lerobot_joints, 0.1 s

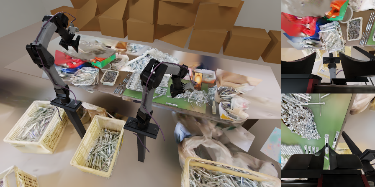R joints -25 97 68 -51 11 53, 285 -450 64, 7 -24 -97, -98 -18 -3, 12. L joints 11 86 109 -86 4 10, 277 358 296, 46 2 -89, 1 -100 -1, 87. Camera -500 -481 839, 66 25 -71, 35 -94 0
{"right_j1.pos": -25.5, "right_j2.pos": 97.2, "right_j3.pos": 68.2, "right_j4.pos": -51.2, "right_j5.pos": 10.7, "right_j6.pos": 53.1, "right_grip.pos": 14, "left_j1.pos": 11.4, "left_j2.pos": 85.8, "left_j3.pos": 109.2, "left_j4.pos": -86.5, "left_j5.pos": 4.2, "left_j6.pos": 9.6, "left_grip.pos": 100}

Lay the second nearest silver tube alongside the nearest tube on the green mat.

{"right_j1.pos": -26.2, "right_j2.pos": 99.2, "right_j3.pos": 63.6, "right_j4.pos": -48.4, "right_j5.pos": 13.1, "right_j6.pos": 61.1, "right_grip.pos": 0, "left_j1.pos": 11.4, "left_j2.pos": 85.8, "left_j3.pos": 109.2, "left_j4.pos": -86.5, "left_j5.pos": 4.2, "left_j6.pos": 9.6, "left_grip.pos": 100}
